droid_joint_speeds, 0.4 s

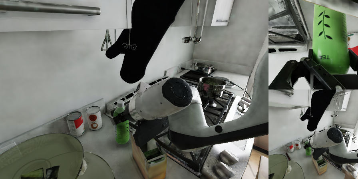R joints -86 -28 108 -123 -27 173 64, 648 285 149, 75 -9 -65, 10 99 -3, 63. Camera 274 561 503, 65 -62 -43, -69 -72 -1

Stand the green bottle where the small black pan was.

[-0.01, 0.00, 0.01, 0.00, 0.00, -0.01, -0.01, 0.74]
